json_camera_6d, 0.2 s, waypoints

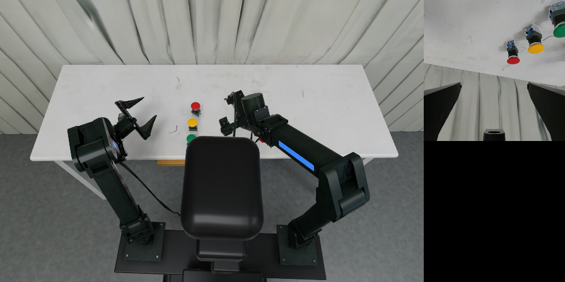R 81 -84 916, -34 -20 92, -89 40 -24, 83. L -237 -121 945, 66 -66 37, 43 73 54, 83. Camera 974, 2 -48 -88
{"right": {"position": [0.081, -0.084, 0.916], "rotation": [0.319, 0.894, 0.315, -0.886, 0.399, -0.235], "gripper": 0.083}, "left": {"position": [-0.237, -0.121, 0.945], "rotation": [0.619, 0.196, -0.761, 0.429, 0.727, 0.536], "gripper": 0.083}}

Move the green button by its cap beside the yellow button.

{"right": {"position": [0.085, -0.084, 0.915], "rotation": [0.300, 0.902, 0.309, -0.900, 0.375, -0.220], "gripper": 0.084}, "left": {"position": [-0.237, -0.121, 0.946], "rotation": [0.620, 0.192, -0.761, 0.430, 0.727, 0.535], "gripper": 0.084}}
